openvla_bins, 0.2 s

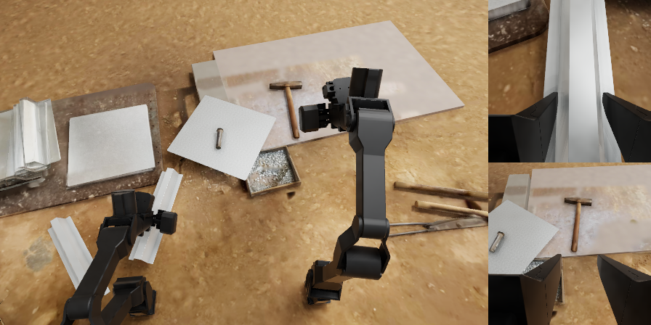R 217 -133 772, -11 -27 96, 99 -15 8, 34. L -282 159 932, 12 -10 99, 98 15 -10, 39. Camera 925, -1 -53 -85

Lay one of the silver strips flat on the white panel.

128 128 128 128 128 128 100 128 127 128 128 128 129 0
